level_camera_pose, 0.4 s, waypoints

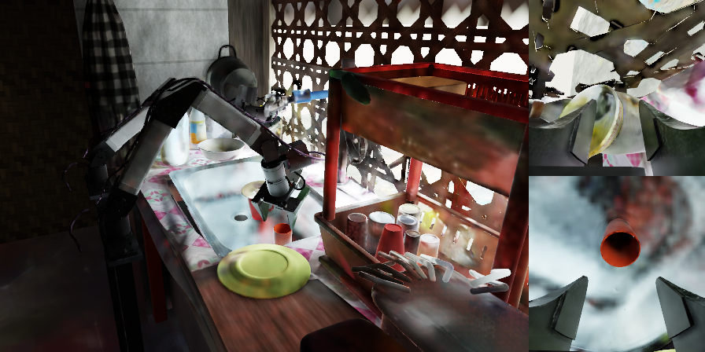R 40 551 1048, 21 91 34, 83 1 -55, 87. L 52 411 1666, 82 20 53, 20 78 -59, 54. Camera 550, 0 37 93, 100 0 0
R510638512521591534583501445087 L513603667582520553520578441054

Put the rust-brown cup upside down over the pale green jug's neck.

R510640513523591534582501443087 L513599666583517554521578442054
